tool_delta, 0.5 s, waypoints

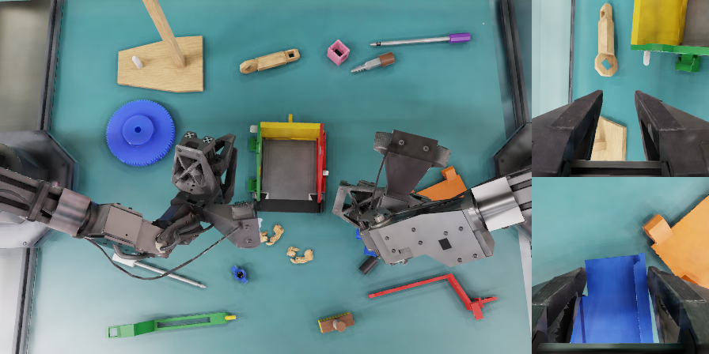R 159 731 128, 18 90 39, 95 -6 -30, 43. L -87 690 207, 43 46 78, 5 85 -53, 21. Camera 792, -4 97 22, 100 5 0

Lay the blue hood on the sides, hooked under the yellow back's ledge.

R496520495478484513457 L540461439506506478501
